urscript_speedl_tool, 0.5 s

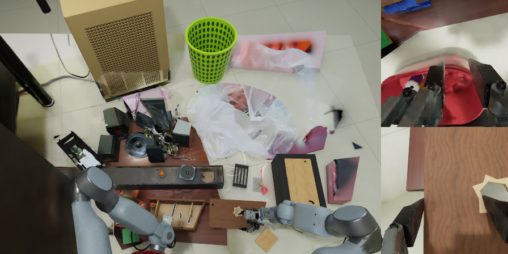R 222 1409 240, -57 82 2, 5 0 100, 69. L -153 1404 139, -9 100 -1, 97 8 -25, 26. Camera 1528, -1 88 48, 100 2 0

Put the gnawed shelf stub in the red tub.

speedl(in_tool([0.000, 0.000, 0.000, 0.00, 0.00, 0.00]), a=5) # right
rq_move(128) # right
speedl(in_tool([0.113, 0.050, -0.012, -0.07, -0.01, -0.36]), a=5) # left
rq_move(191) # left
